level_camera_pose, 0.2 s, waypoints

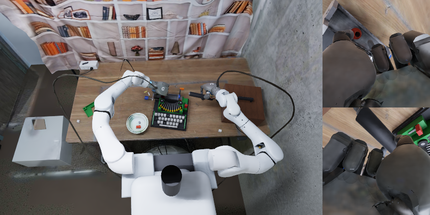R 263 1132 695, -12 99 0, -13 -1 -99, 27, tips -47 -147 233, -47 -183 233, -14 -138 140, 5 -143 133, 20 -150 124. L -12 1213 768, -3 86 51, 100 0 5, 36, tips -68 145 222, -67 190 221, -32 150 130, -9 154 129, 2 168 111. Camera 1332, -1 88 47, 100 1 0
R566783424488599500487499401027t500500500i500500500m500500500r500500500l500500500 L497803442497586551600500505036t500500500i500500500m500500500r500500500l500500500

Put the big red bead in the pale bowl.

R566783424488599500487499401020i500499500 L499810443495585552600500508039
